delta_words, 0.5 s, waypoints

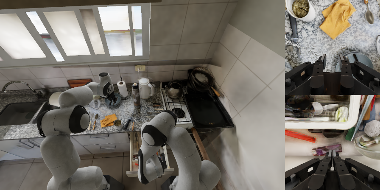R 33 1192 203, 0 99 -14, 100 0 5, 1. L -308 879 708, 0 100 0, -94 0 35, 29. Camera 1268, -2 75 67, 100 3 0

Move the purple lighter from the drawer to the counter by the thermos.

R left 4 down 12 near 2 tipaway 0 close 1 L near 1 close 1
